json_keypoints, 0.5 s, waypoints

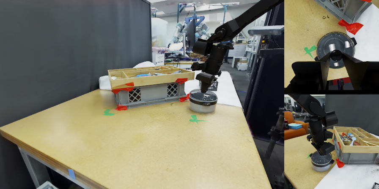R 400 -71 94, 20 1 -98, 1 -100 -1, 27. Camera 234 578 298, 61 -72 -34, -77 -63 -3
{"arm": {"points": [375.5, -72.1, 211.1, 399.8, -47.4, 93.9, 400.3, -94.0, 93.4]}}

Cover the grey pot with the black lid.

{"arm": {"points": [375.5, -71.4, 205.8, 396.4, -60.4, 87.7, 396.6, -80.4, 87.6]}}
